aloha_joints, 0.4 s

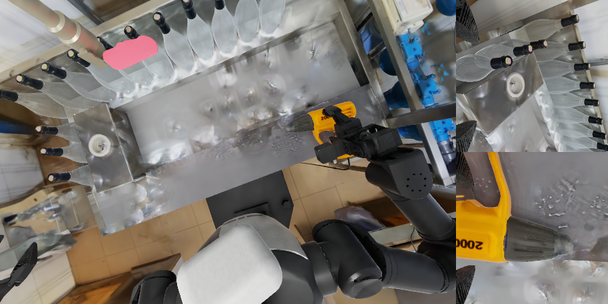R joints 56 -52 -53 -147 22 19 78, 291 -404 144, 34 3 -94, 94 7 34, 92. L joints 45 56 100 -116 24 64 -93, 275 557 406, 72 -39 -58, -49 -87 -2, 92. Camera 287 -98 921, 4 8 -100, -33 -94 -9
[0.788, 0.973, 1.746, -2.028, 0.427, 1.120, -1.626, 1.00, 0.980, -0.905, -0.928, -2.573, 0.384, 0.324, 1.361, 1.00]

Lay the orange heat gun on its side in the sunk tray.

[0.788, 0.973, 1.746, -2.028, 0.427, 1.120, -1.626, 1.00, 0.982, -0.913, -0.912, -2.566, 0.393, 0.329, 1.348, 1.00]
